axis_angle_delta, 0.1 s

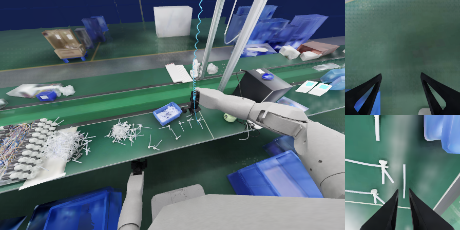R 657 -224 22, 0 1 -100, 97 22 0, 23. L 461 294 -320, 64 8 -76, -7 -98 -17, 89. Base. Head -12 53. Camera 169 47 710, 59 -12 -80, -20 -98 0

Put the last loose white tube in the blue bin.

right position: 0.0 0.0 -0.8; gripper: 2.5
left position: 0.0 0.0 0.0; gripper: 8.9
base: 0.0 0.0 0.0
